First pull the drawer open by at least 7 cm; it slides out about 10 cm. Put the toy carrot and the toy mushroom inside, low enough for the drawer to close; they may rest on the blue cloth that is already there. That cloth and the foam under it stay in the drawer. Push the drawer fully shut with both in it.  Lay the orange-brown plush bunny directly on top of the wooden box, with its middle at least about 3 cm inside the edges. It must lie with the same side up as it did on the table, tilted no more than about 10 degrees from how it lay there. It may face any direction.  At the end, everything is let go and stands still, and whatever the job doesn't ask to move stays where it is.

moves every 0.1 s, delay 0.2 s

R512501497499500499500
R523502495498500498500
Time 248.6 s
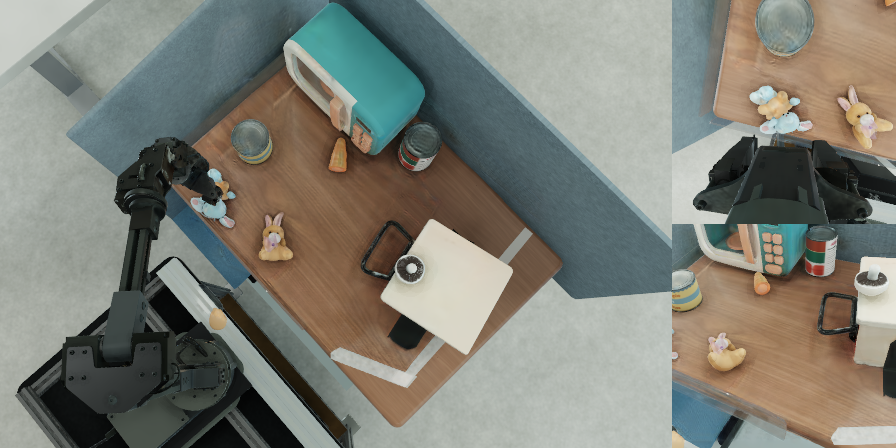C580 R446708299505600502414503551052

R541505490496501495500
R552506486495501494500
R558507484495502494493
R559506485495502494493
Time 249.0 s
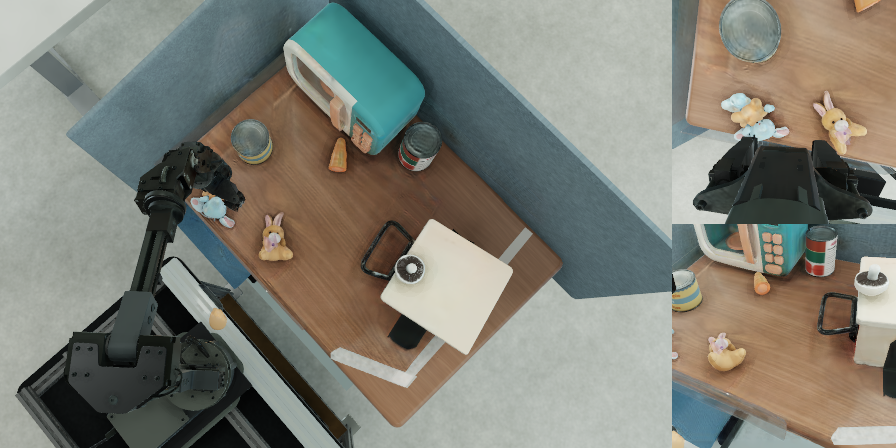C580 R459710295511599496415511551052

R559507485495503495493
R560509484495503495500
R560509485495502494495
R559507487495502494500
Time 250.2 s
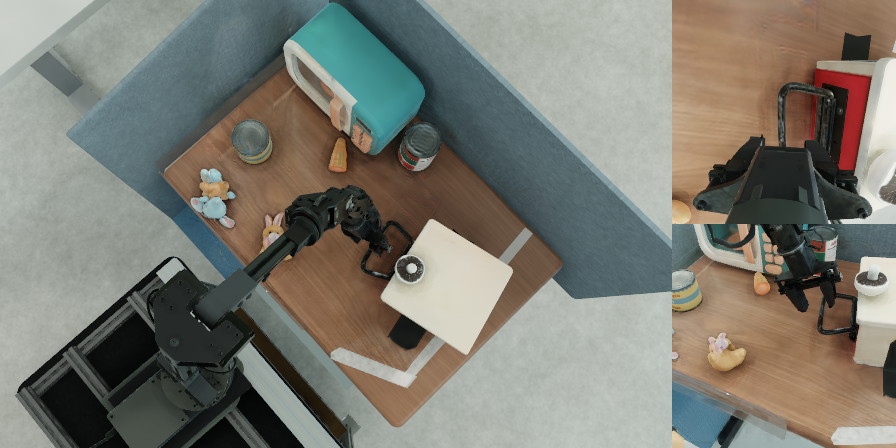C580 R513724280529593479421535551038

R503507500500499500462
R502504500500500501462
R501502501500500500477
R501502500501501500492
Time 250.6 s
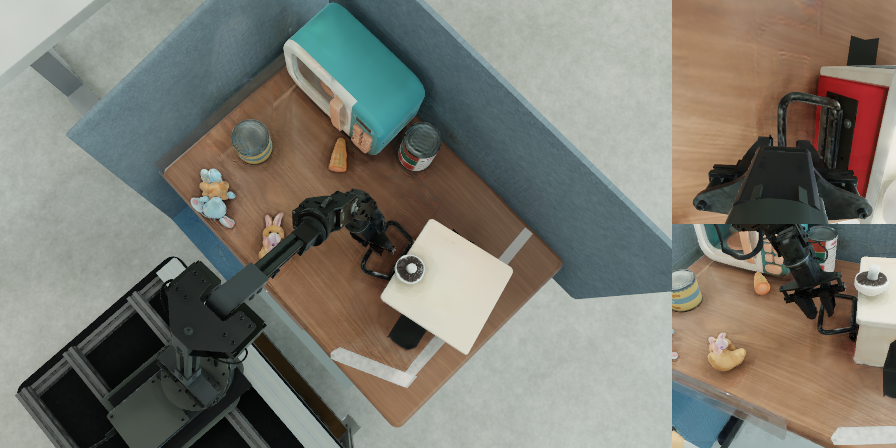C580 R513726280529594480420535549008

R502501501501500500492
R502501501501501500492
R501502501
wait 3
R491501506
R482500512
R472500520
R463500524
R459500528
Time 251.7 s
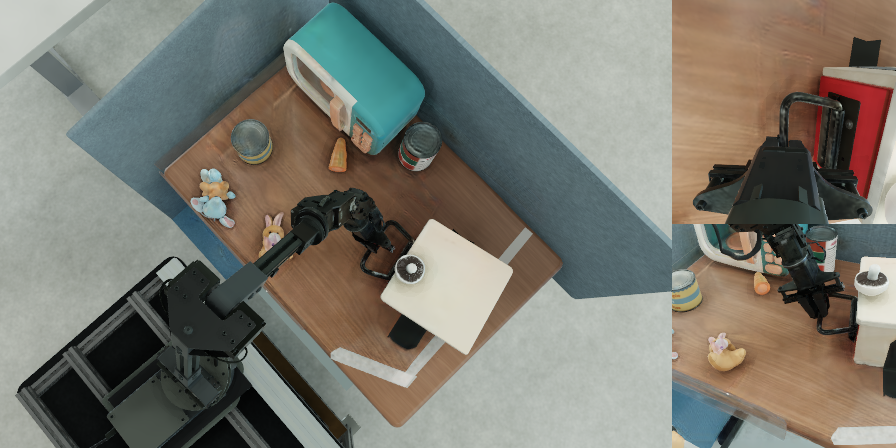C580 R511726281529593478421536549008

R459500528
R464500525
R468500522
R474501516
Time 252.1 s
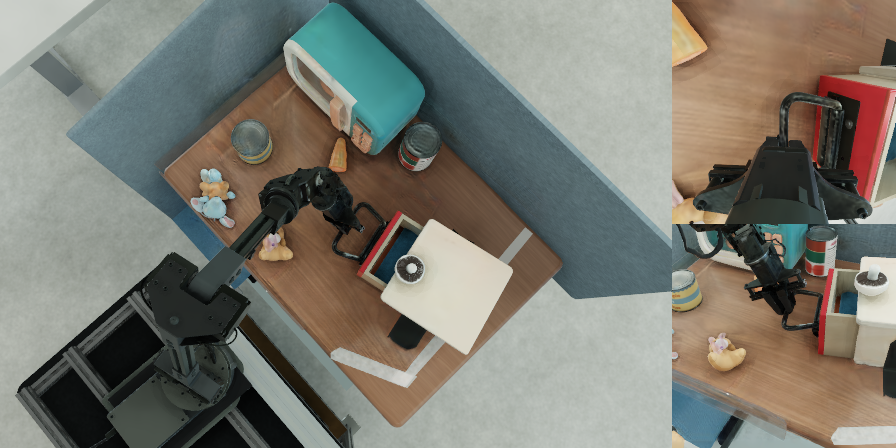C580 R498726289530593478421537549008

R480501512
R486501509
R490501506
R491500505501500501518
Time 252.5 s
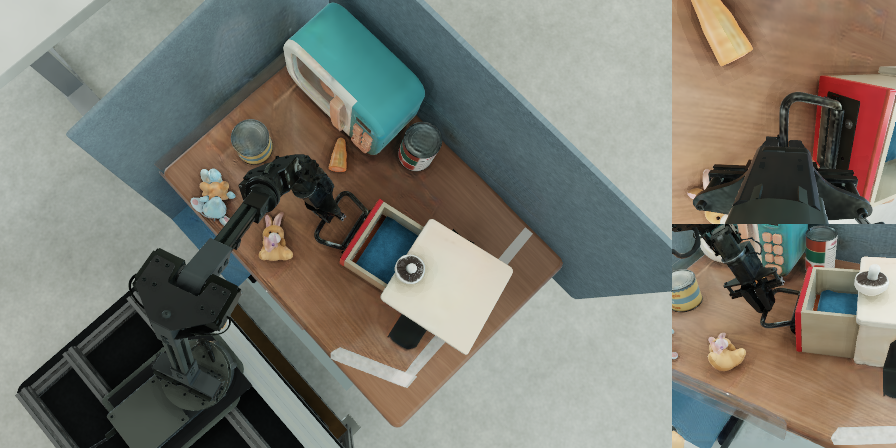C580 R494726292530593478421537549008

R491501505501501501518
R491501505500498501513
R495498504500497500500
R497498503
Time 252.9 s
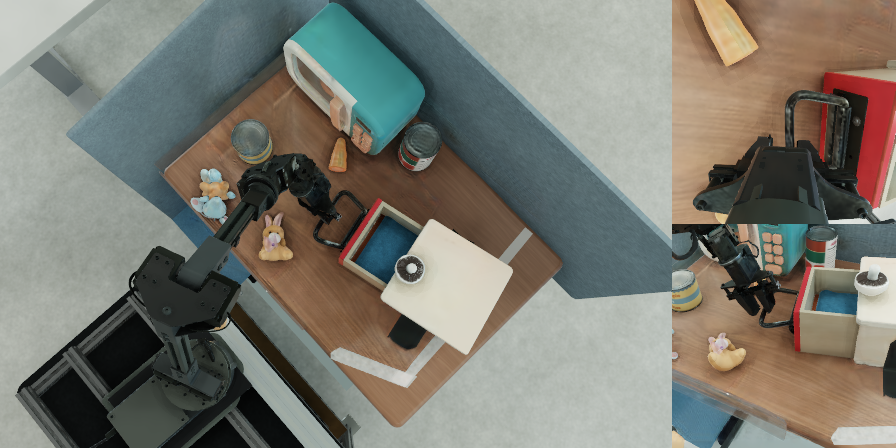C580 R492727293529593478423536552025

R497498503
R497498503
R498499502
hold
hold
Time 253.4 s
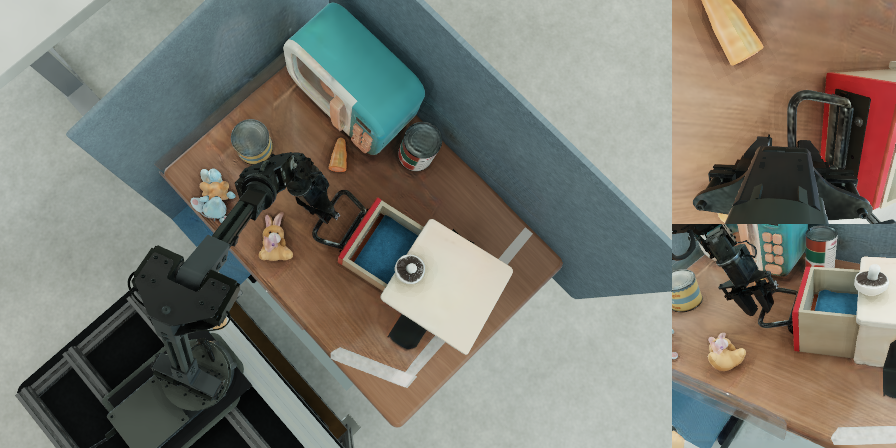C580 R491727293529593478422536551025

hold
R499486501
R500473501
R500474513508494505509
R502481522514488509509
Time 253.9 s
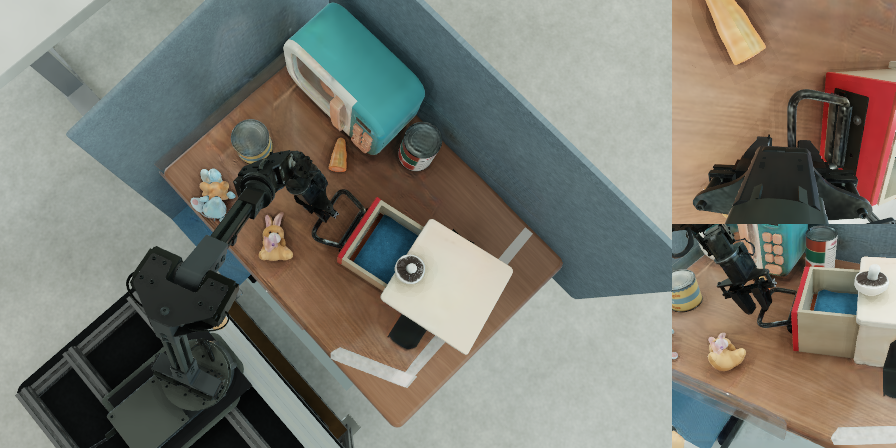C580 R490723295529593478422536551025

R504491525517487510513
R506499525517488510509
R509501518513491508510
R509501513510494506507
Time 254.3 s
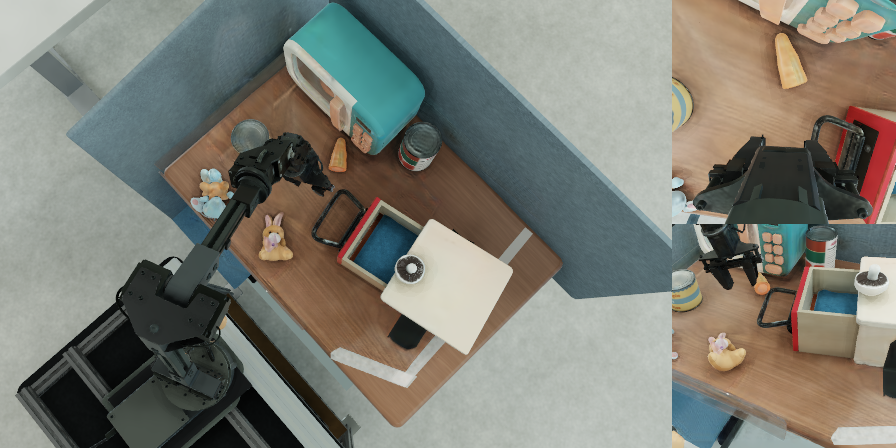C580 R487719306514599505407512536041

R509504507506497504506
R509504503504499502500
R508503499
R508502496
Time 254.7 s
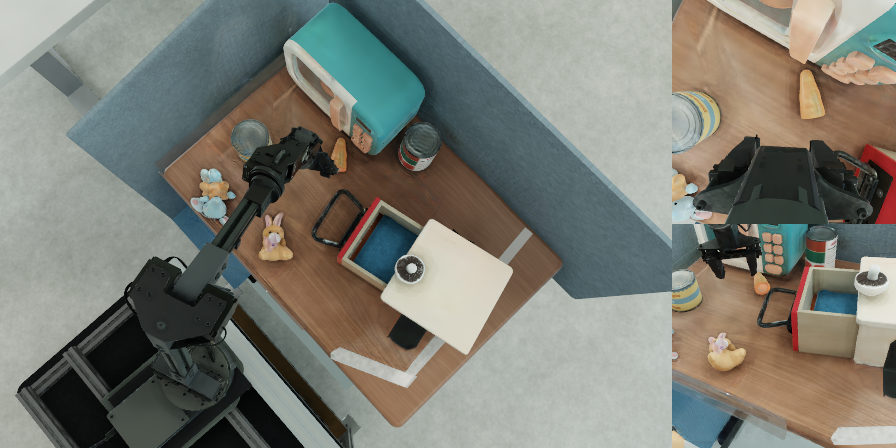C580 R488719311506598517404501527048

R508502496
R508502496
R507501497
R508502496
R506502497
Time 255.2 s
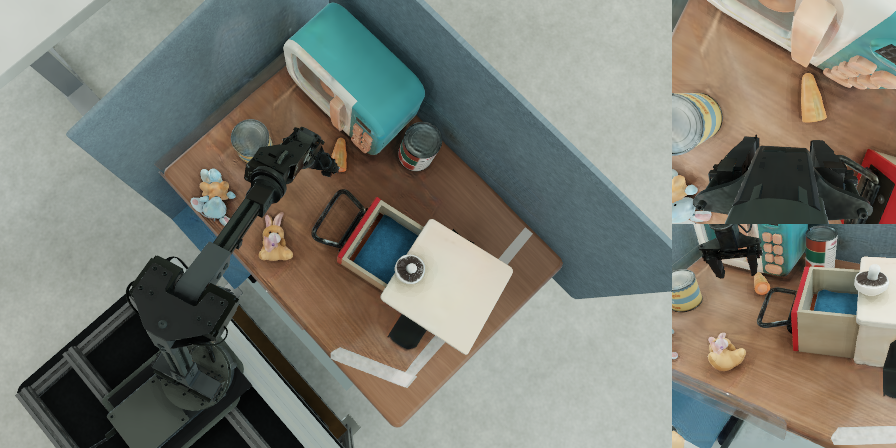C580 R489719311506598517404501528048

R503501499
hold
hold
hold
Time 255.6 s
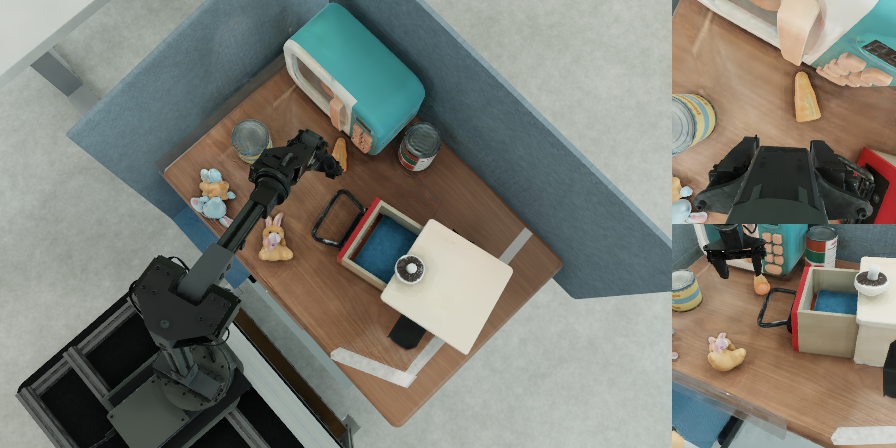C580 R490719311506598517404501529048

R511505506
R521511511
R523520511
R519526510
R510529507
R503530504
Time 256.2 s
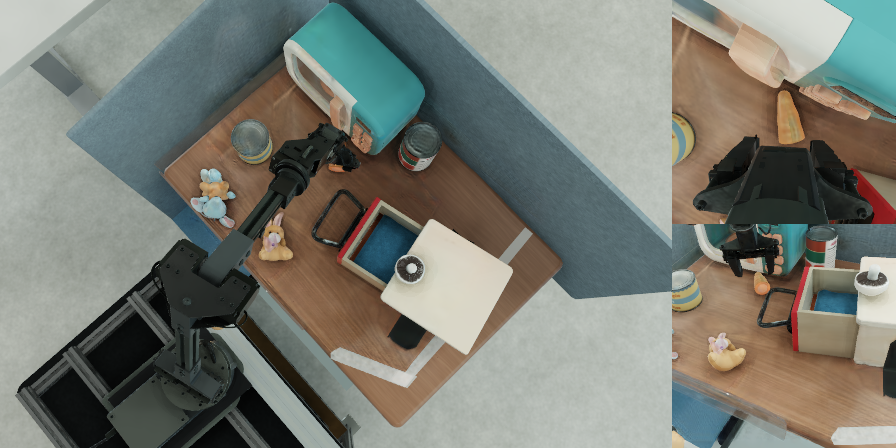C580 R498727316507598518404502529048

R500523502
R499515501
R499507501500500501460
R499501501500500501460
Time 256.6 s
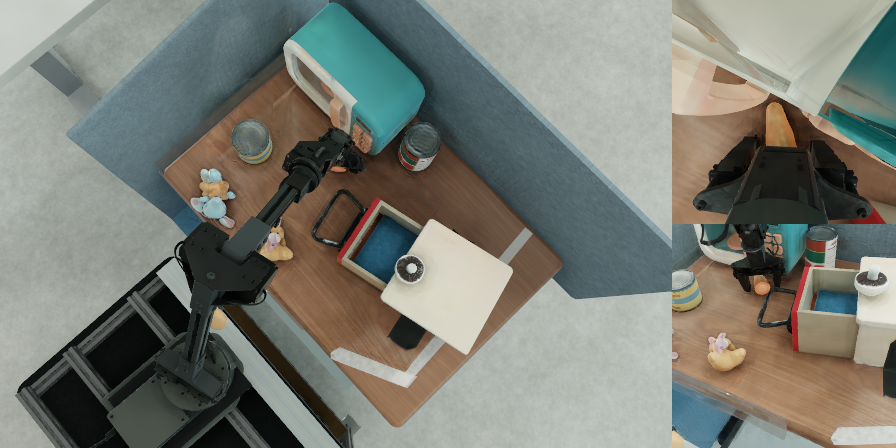C580 R499735317507598517404501529048

R499501500500500500465
R499502500500500500472
R498502499499500501473
R499501500499500500473
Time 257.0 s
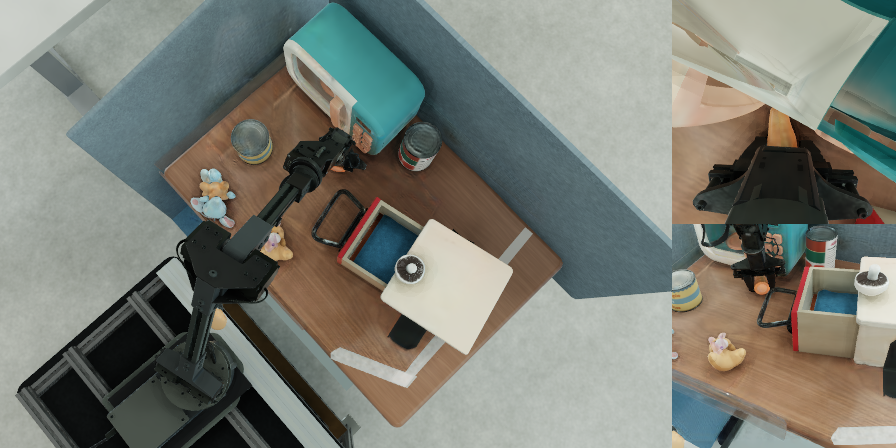C580 R499735317506598518404501529028

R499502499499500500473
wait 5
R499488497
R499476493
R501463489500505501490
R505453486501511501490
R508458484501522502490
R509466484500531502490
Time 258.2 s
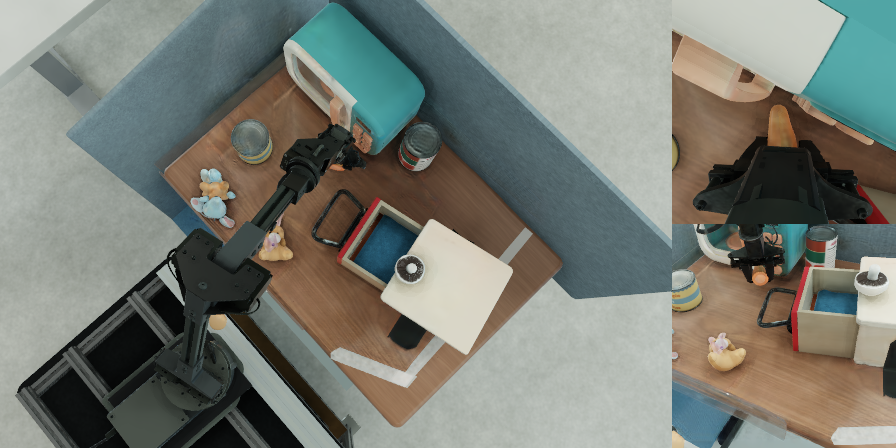C580 R499724315506598517406499535027

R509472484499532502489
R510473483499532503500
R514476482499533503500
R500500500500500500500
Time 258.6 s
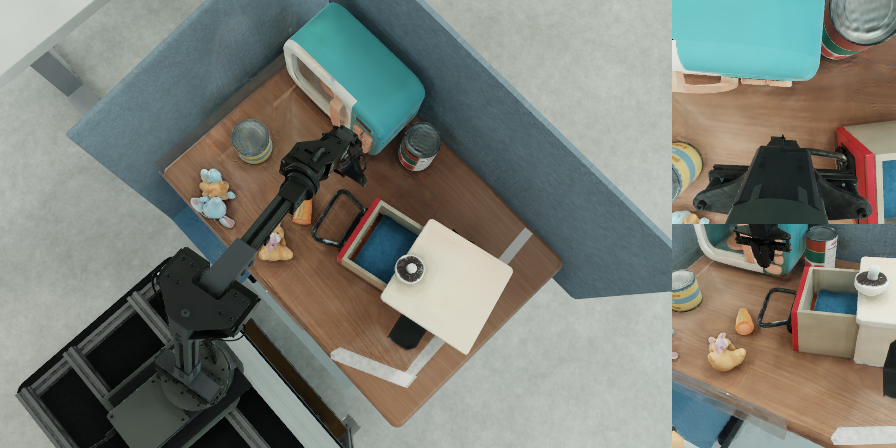C580 R502713307506599509438496578000

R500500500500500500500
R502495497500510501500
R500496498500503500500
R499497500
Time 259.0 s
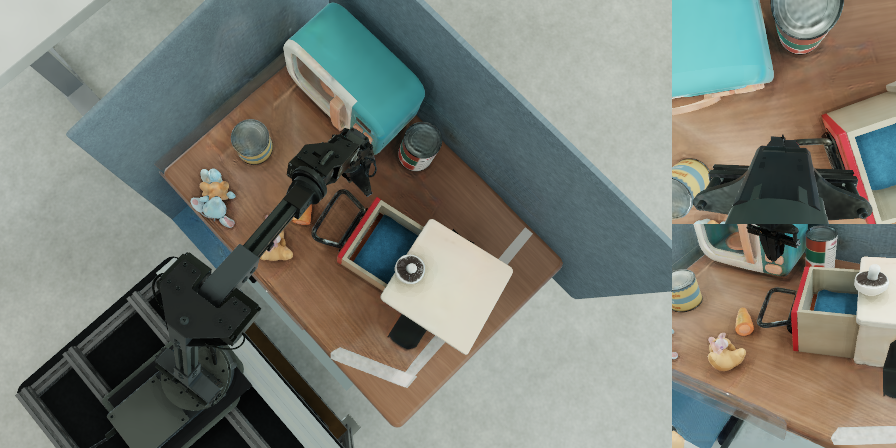C580 R503712306506599509443496582000

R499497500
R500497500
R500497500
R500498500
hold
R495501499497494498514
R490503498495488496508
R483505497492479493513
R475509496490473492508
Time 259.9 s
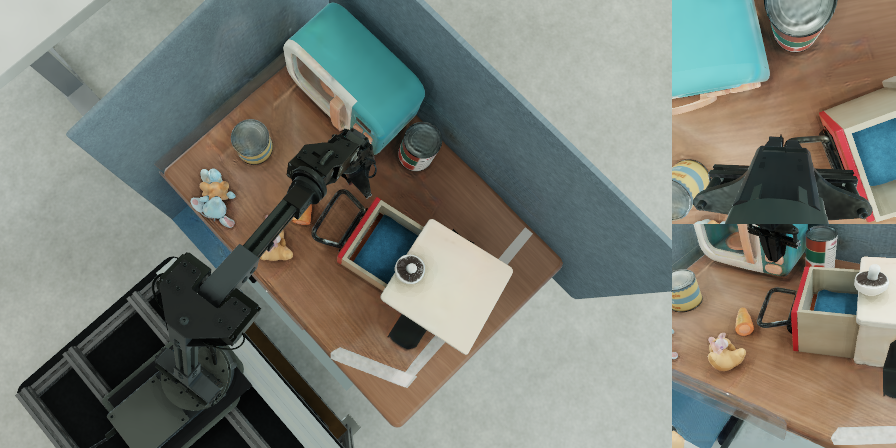C580 R503712305509599506439500580009

R473509497490471492516
R474508497489470491512
R477507498491474492515
R479506498492477494509
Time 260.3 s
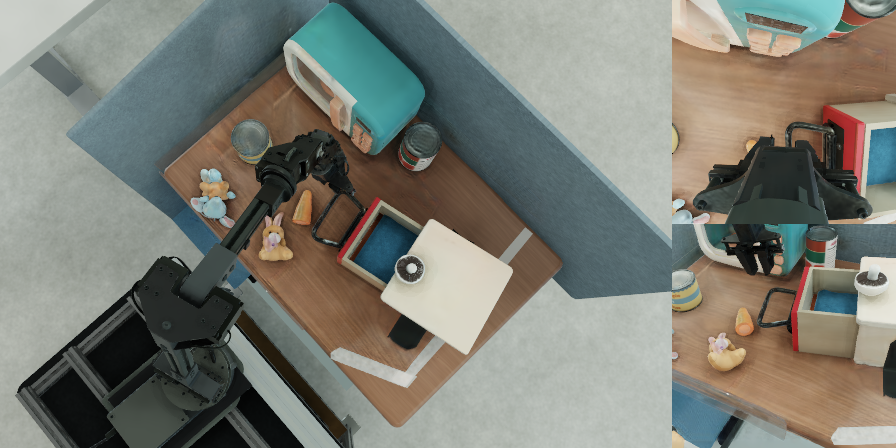C580 R494716302520598495415520548026

R484505498494481495509
R487504499495485496506
R491502500497490497505
R494501500499494498500
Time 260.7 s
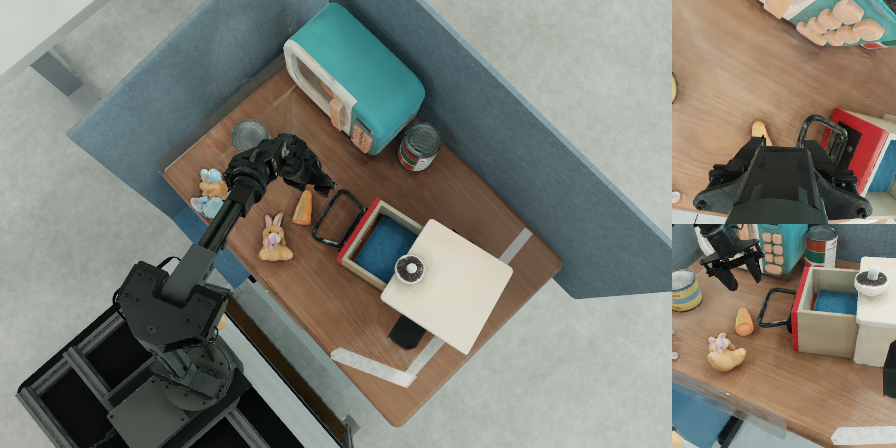C580 R488718301529595492407530521039

R497501500499496499500
hold
hold
hold
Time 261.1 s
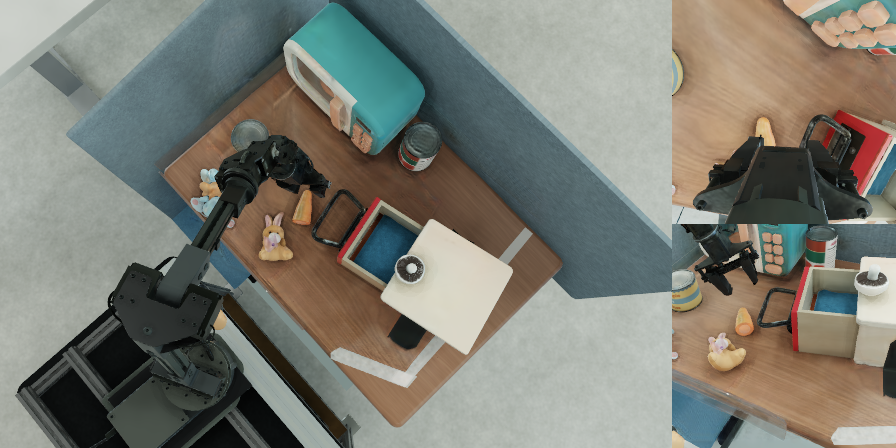C580 R487719301530595492407531518040

hold
hold
hold
hold
hold
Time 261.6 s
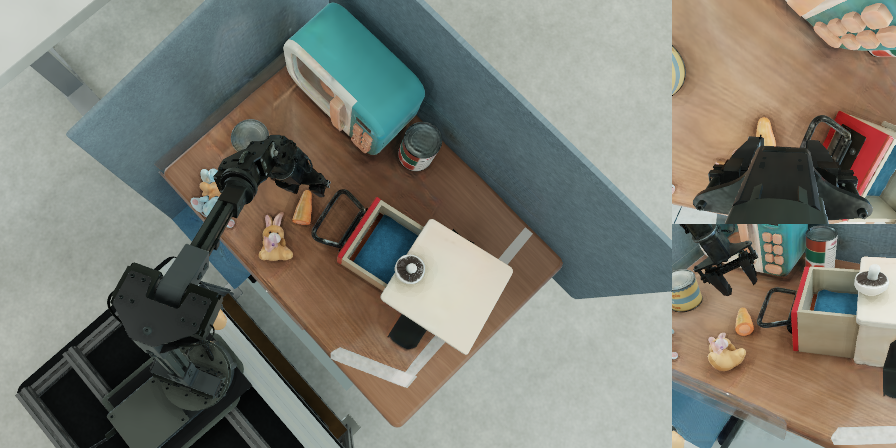C580 R486719301530595492406531516040

R494506493500501501500
R489513487
R491519488500501501500
R494521491
R498522494500501502500
R499524496500501503500
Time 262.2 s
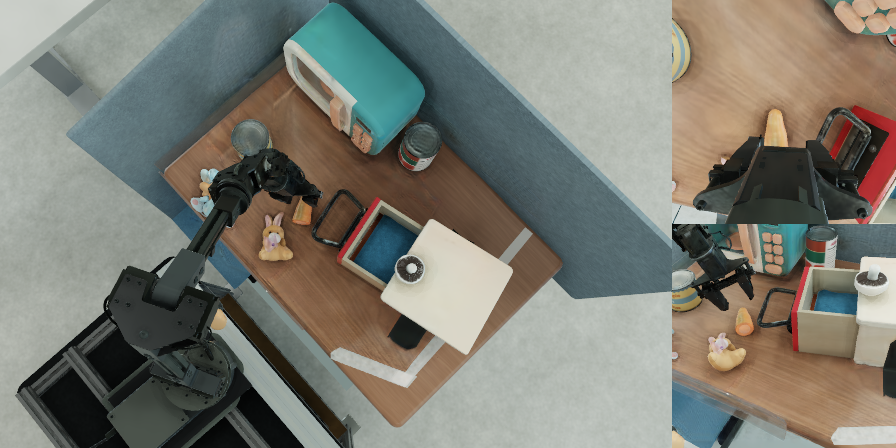C580 R483725297530595495406530516040

R500520496500503506500
R500513496500503510500
R501508497500503508500
R504505498501504504500
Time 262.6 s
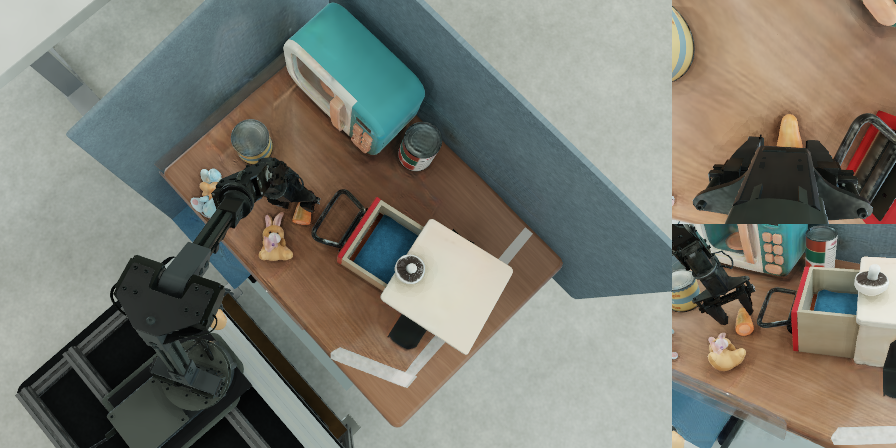C580 R482732297521598495404522515040

R503503499501503503500
R502502499
R502502500500502501460
R503502500500502500460
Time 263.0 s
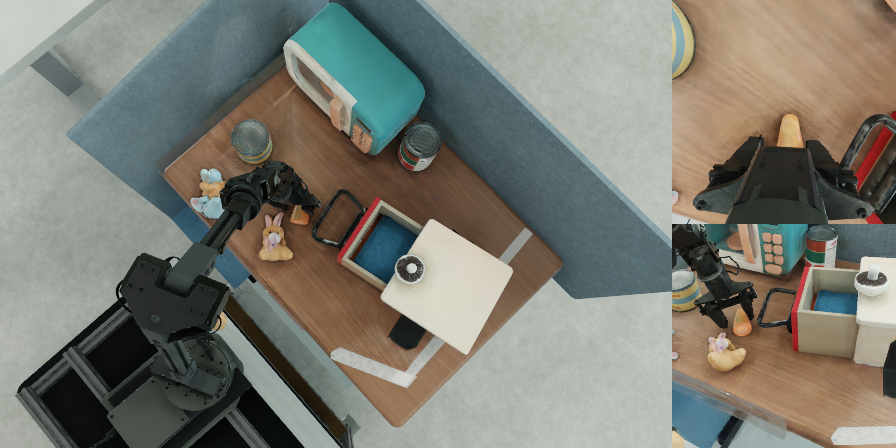C580 R482732297519598496403519517040

R503502499499502500474
R502502499499502501476
R502502498499501501476
R501502498499501500476
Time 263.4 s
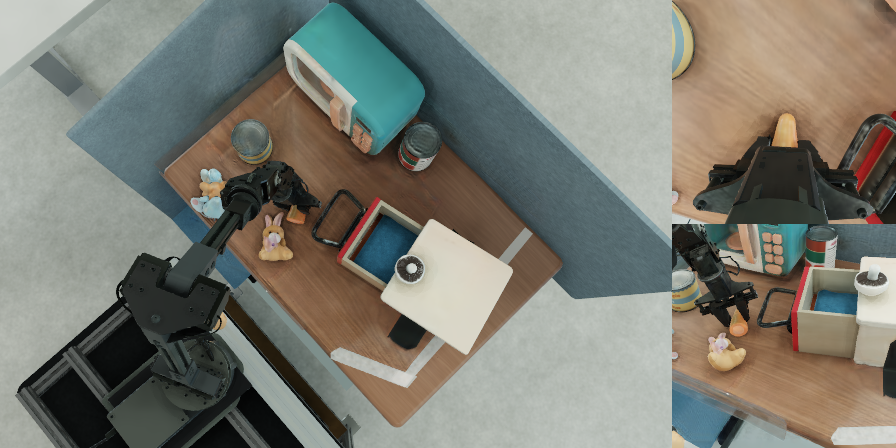C580 R482732296518598496403519517024

R501502498
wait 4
R500488499
R500475500
R506460498501493501490
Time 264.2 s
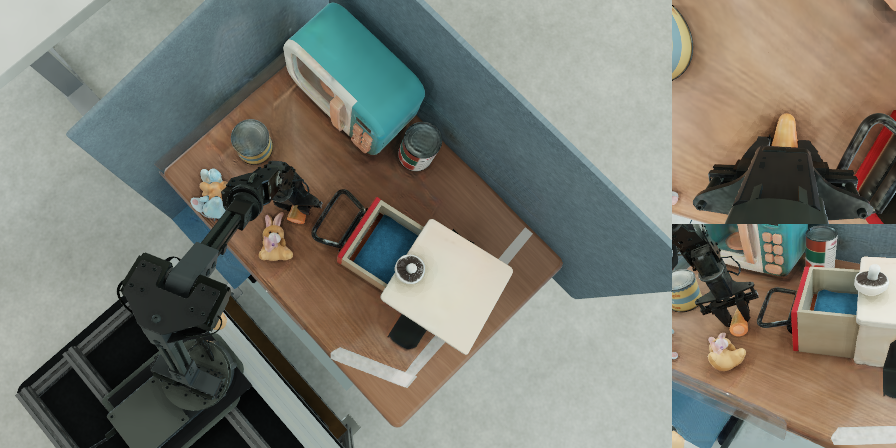C580 R482732295517598492403518518024

R512446502503487501490
R523448497504479502490
R529455494503470503490
R536464489502470503490
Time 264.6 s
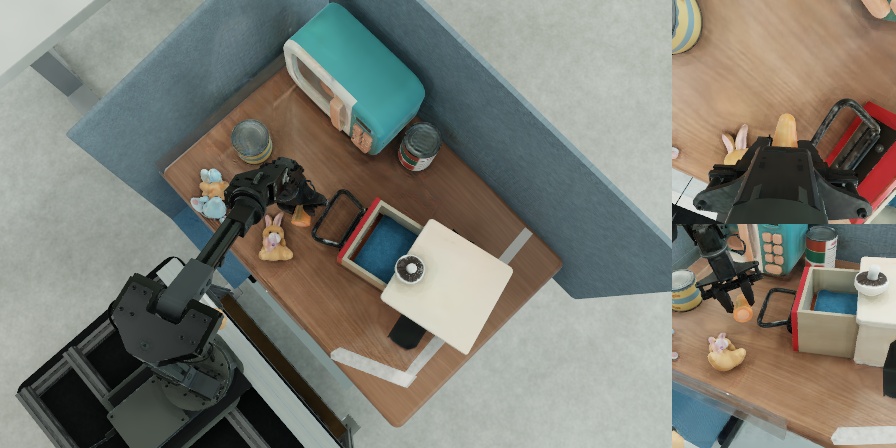C580 R488717293513599494401512489024

R538471488502470504490
R541479485501471504490
R543485484501471503490
R540491484500472503490
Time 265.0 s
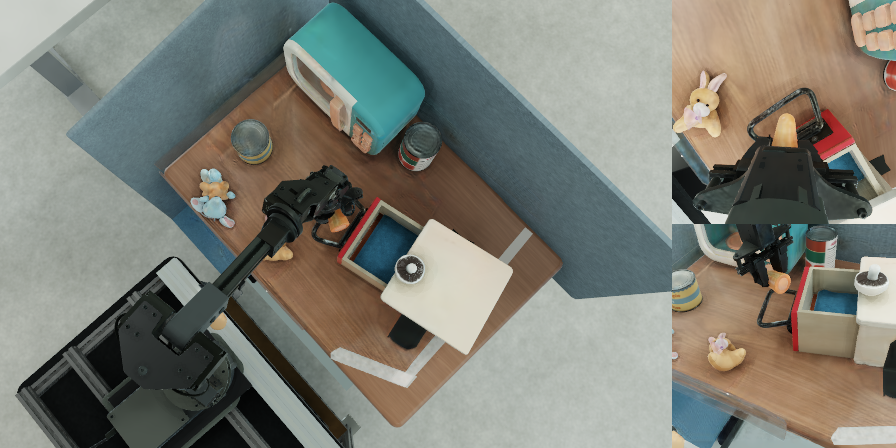C580 R502708288507600499414506449024

R537492485500474503490
R529496489500480502490
R522502493500485502490
R511512497500492501490
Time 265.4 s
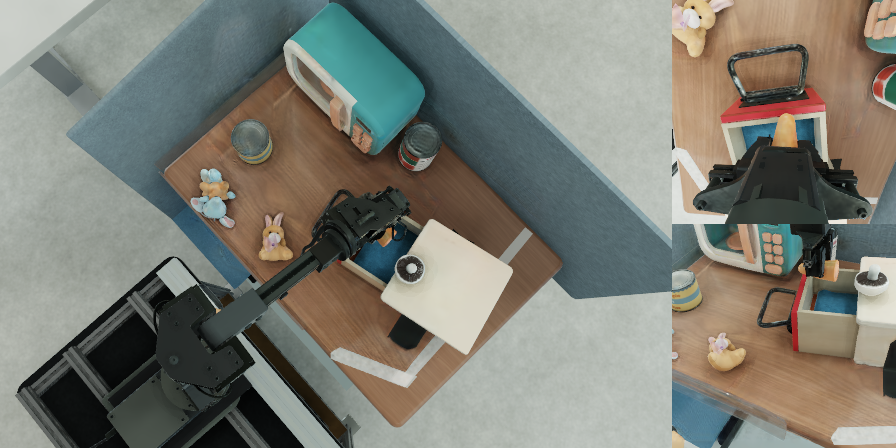C580 R518707282502600499440500420024

R504518501
R501521502
R498522502
R498516502
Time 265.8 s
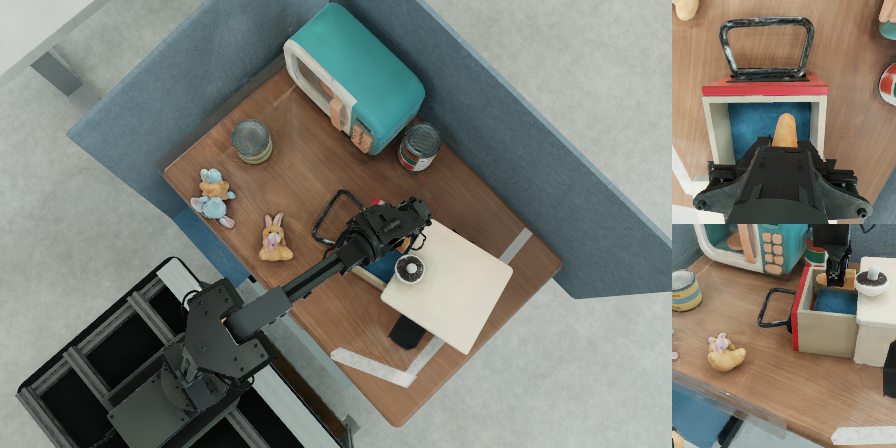C580 R522716281500600498445499417024

R498509502
R499502503
R499497502
R498496502501499499514
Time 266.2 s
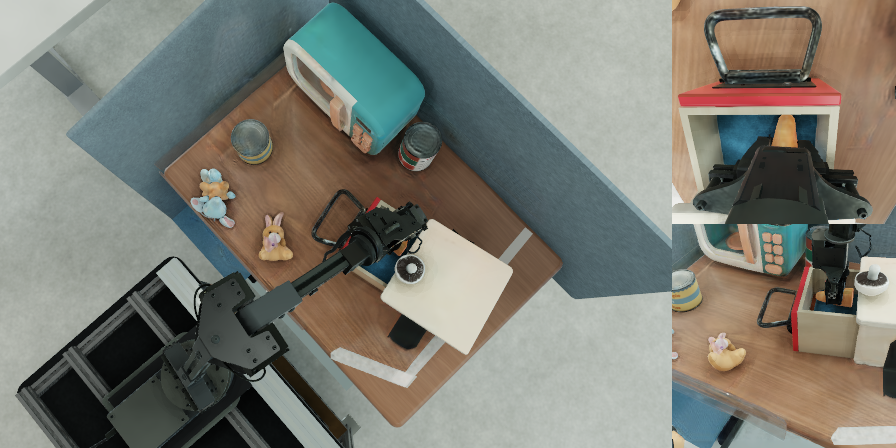C580 R521721281500600498445498417024

R498496503501499499509
R499496503502499499506
R499496502
R500496501
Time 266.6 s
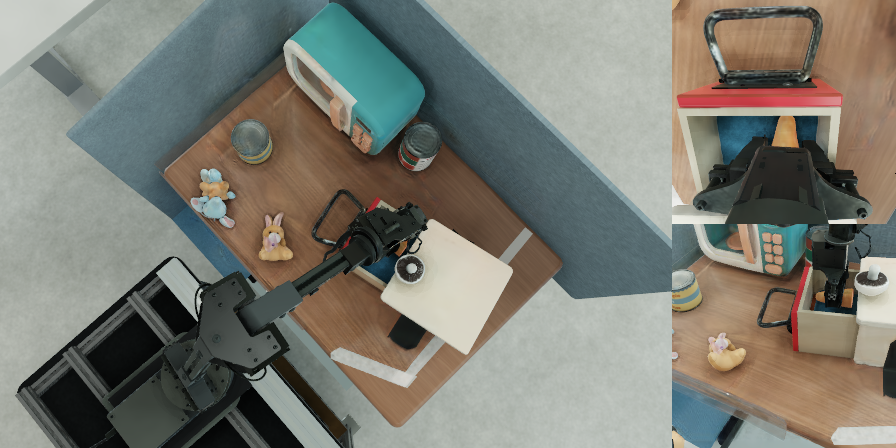C580 R521721281499600498445498416033

R500497501
R500498501
R499498502
hold
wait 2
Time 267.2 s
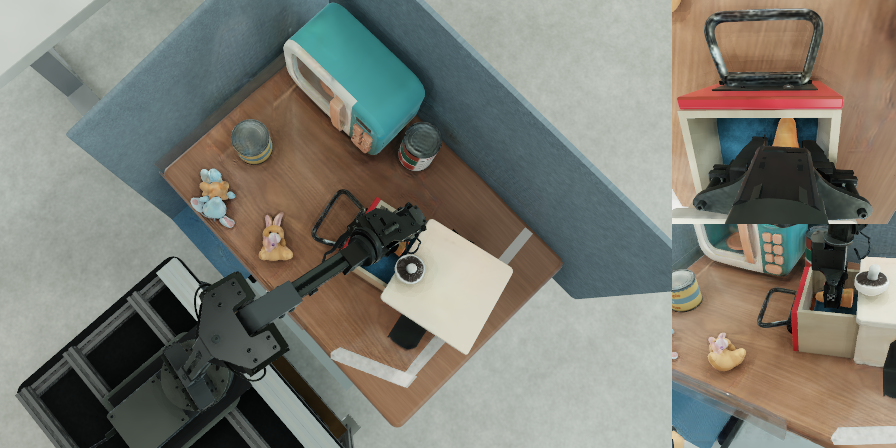C580 R521721281500600499445499416033

hold
R500488501
R500478500
R501464501
R502455502
R503455499
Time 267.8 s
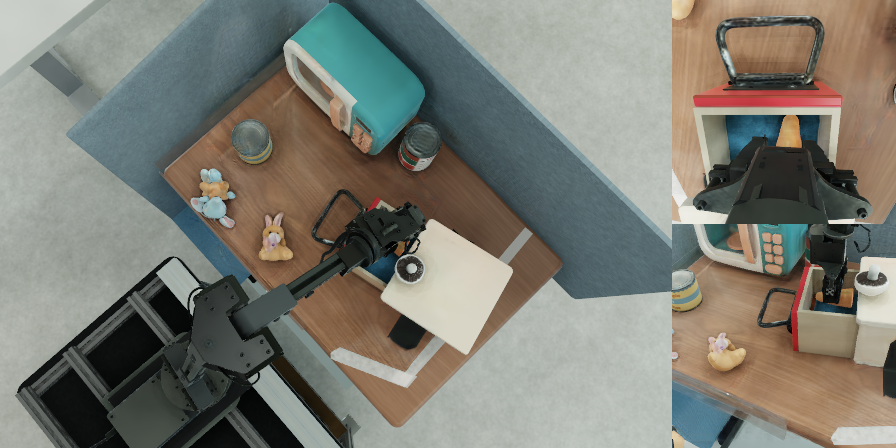C580 R520715281498600498446497416033

R503459497
R505469492
R506478487
R506486486
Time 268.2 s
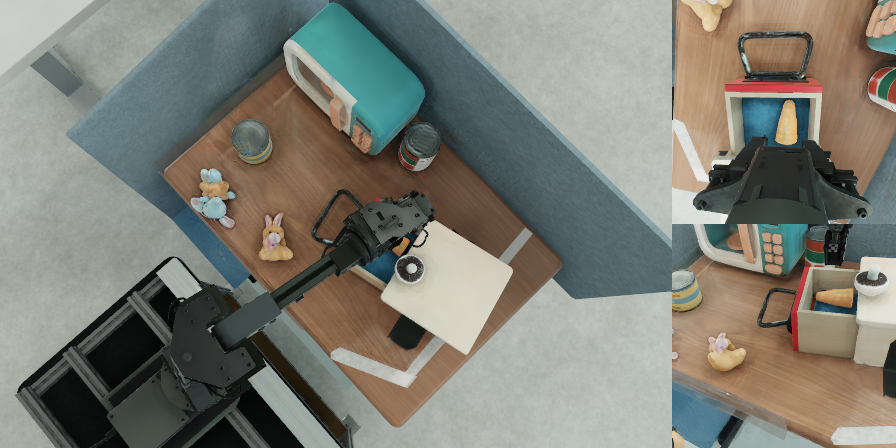C580 R521699280499600499446499416033

R505490489
R503494494
R502496497
R502497498
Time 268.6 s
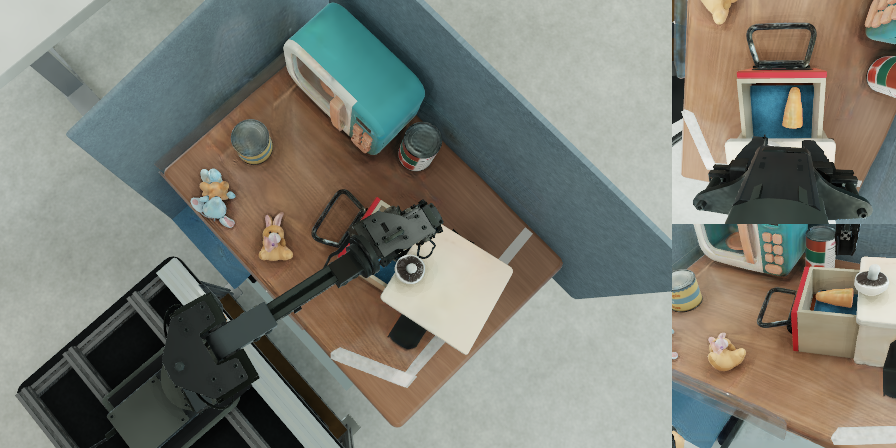C580 R522696277499600500445499416033

R502497498
R502498498
R502497498
R501498499
hold
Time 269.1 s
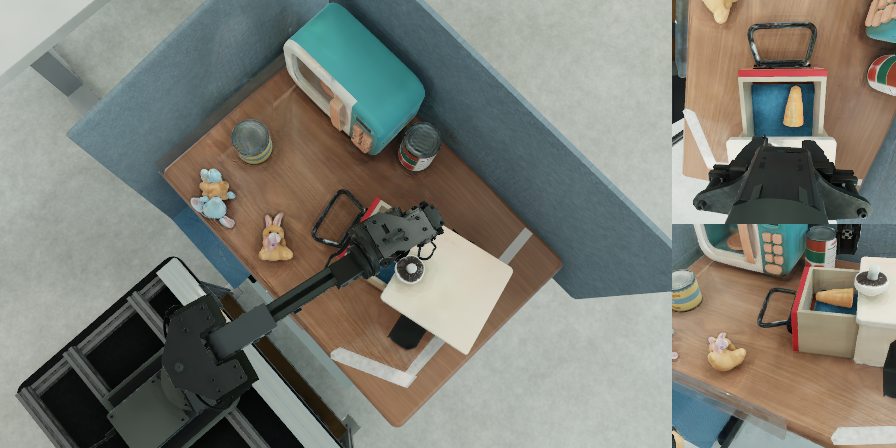C580 R522696276499600500445499416033

hold
hold
R505500492
R509502484
R512507479
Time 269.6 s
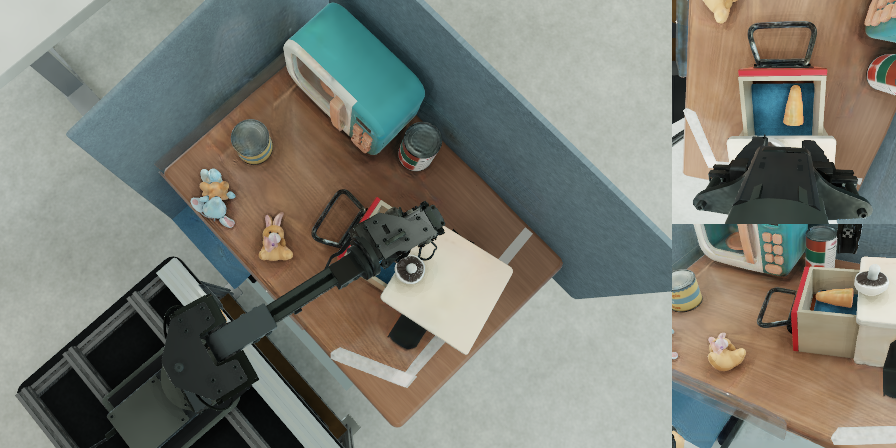C580 R522695276499600500446499416033

R511512479
R507516486
R503521493
R499518498
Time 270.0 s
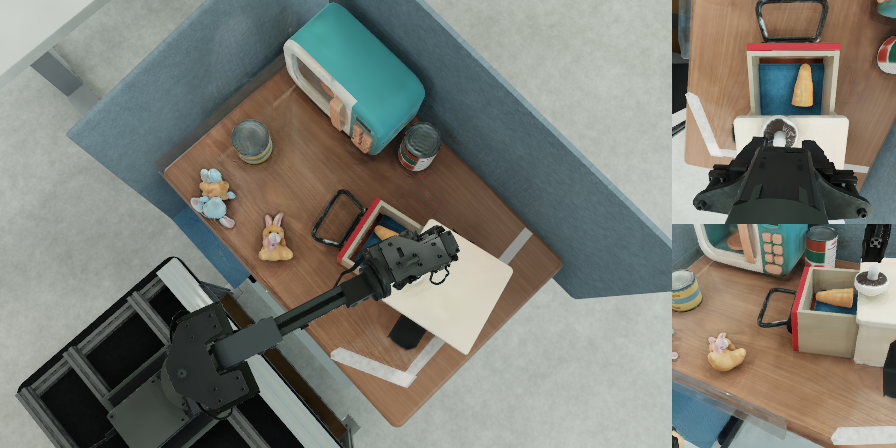C580 R527697268501600500445501417033

R499515499
R499510500499500501467
R499508500499500501467
R499506500500500501482
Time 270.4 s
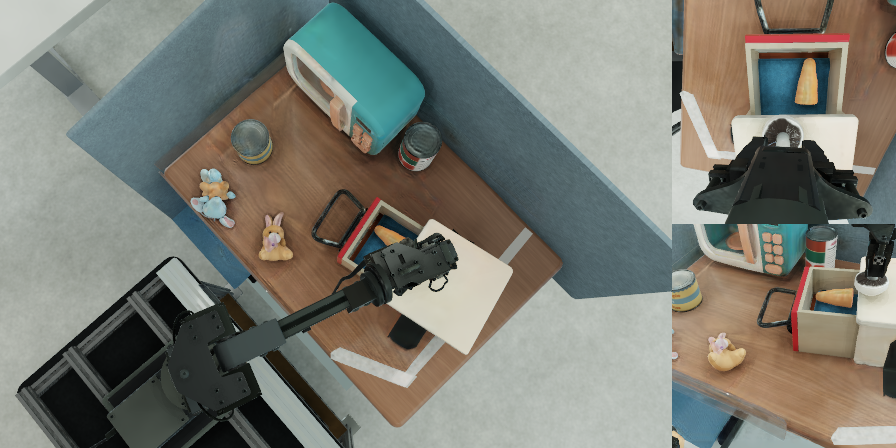C580 R527700268501600500445501416018

R499506500500499500488
R499506500499500501488
R499506500499500501488
R499506500
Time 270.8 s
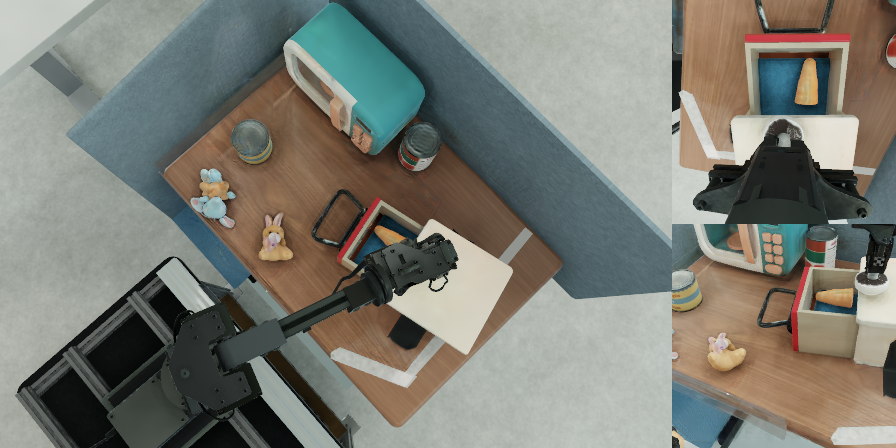C580 R527701268501600501446501416012

R499504500
R500504500
R499504500
R499503500
R500503500
R500502500
R500502500
hold
R497491502
R493482503
R480482511
R468481519
R467489522
R473496518502498498490
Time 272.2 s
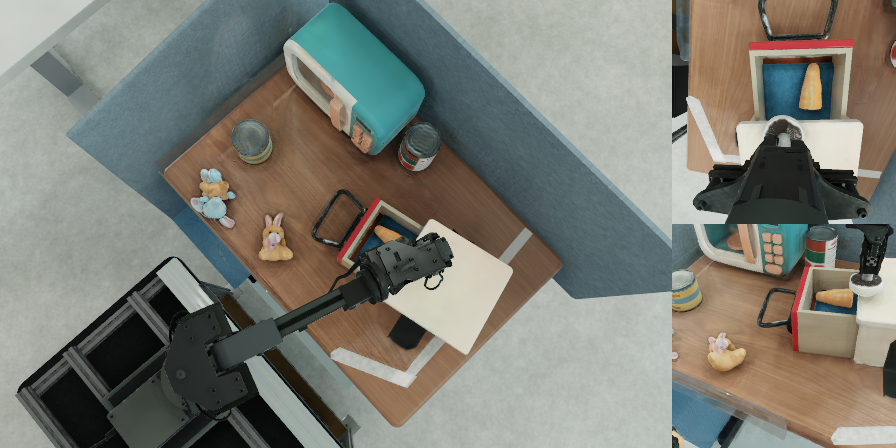C580 R521700270499600498444498417012

R486508510
R495514506502499498490
R499517503
R499519503
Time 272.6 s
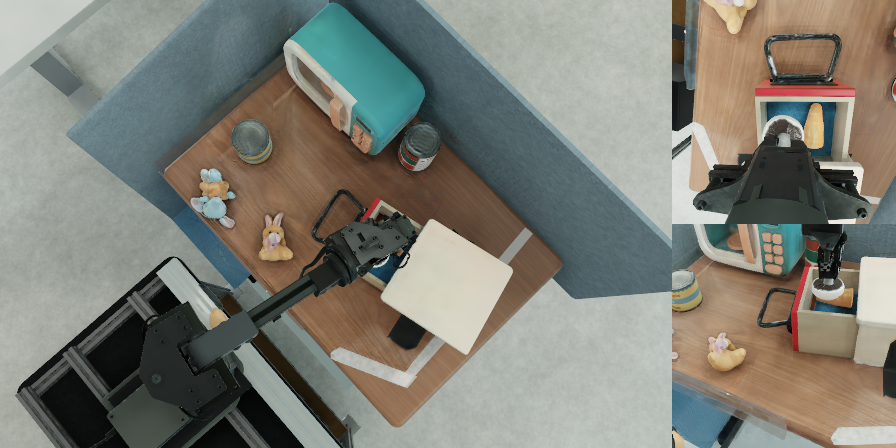C580 R514705274500600499446499416012

R499520503
R499517503
R500510503
R500504504
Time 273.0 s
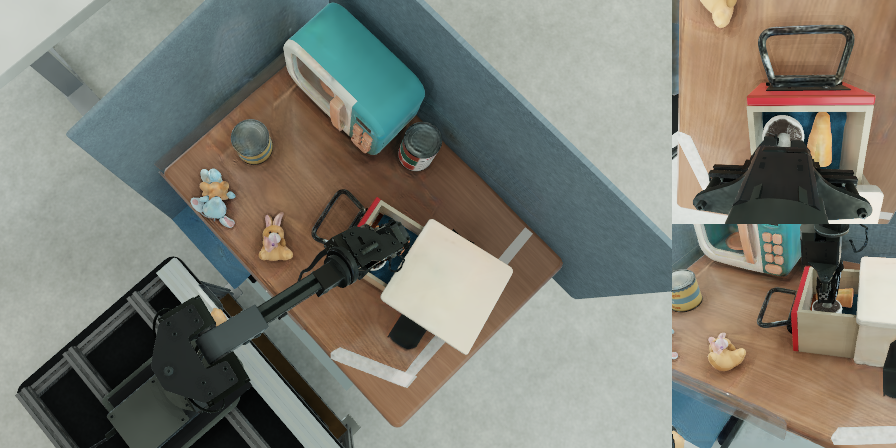C580 R514715274500600498445499417012

R500501504
R500498504
R500498504501500499514
R500498504501500499511
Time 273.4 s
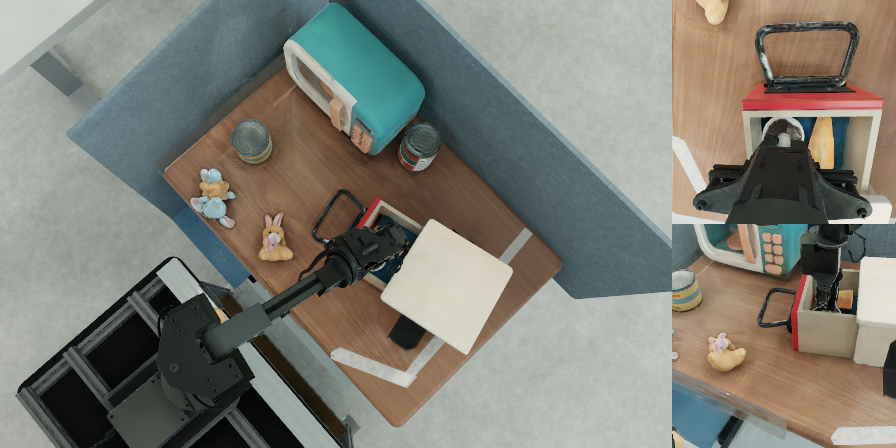C580 R514716274501600499445499417013

R500498503501499500508
R501494504
R500494504
R502495503
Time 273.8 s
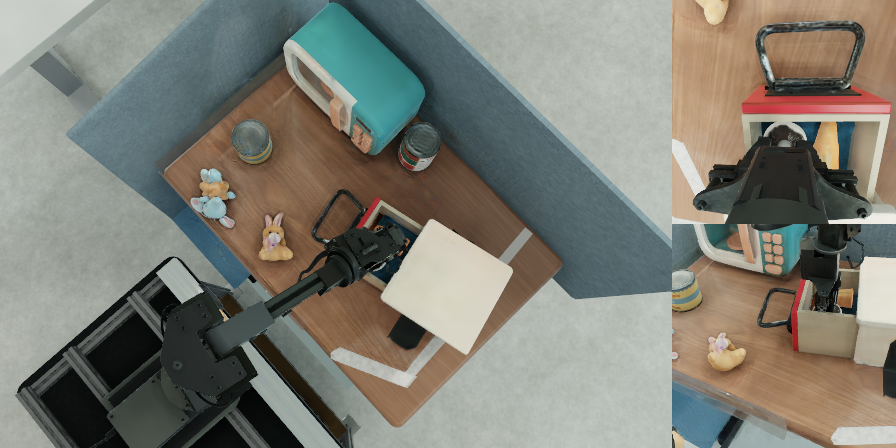C580 R514718274500600498445498417022

R501497502
hold
hold
hold
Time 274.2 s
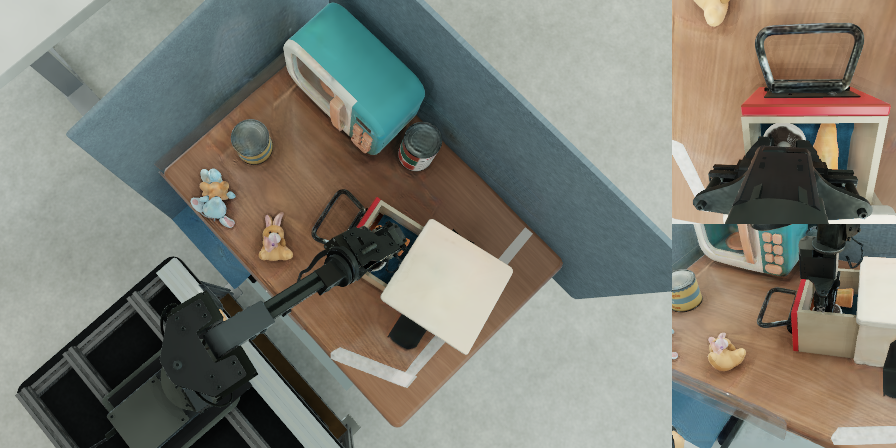C580 R513718274499600498445498416022

R500488500
R500477500
R491473511497500493500
R482475521493500487500
R471485530490497484500
R466495533488497482500
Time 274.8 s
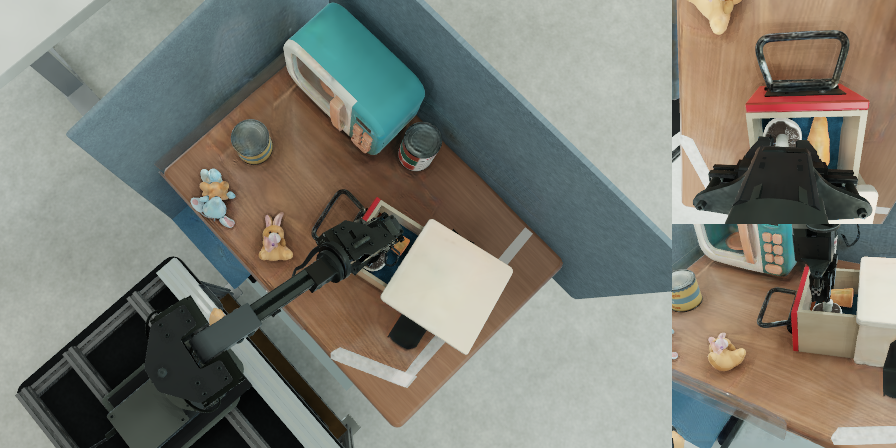C580 R510709278508599494444499417022

R476510525489497483500
R485524514489496485500
R496528504490498489500
R501529499491499492500
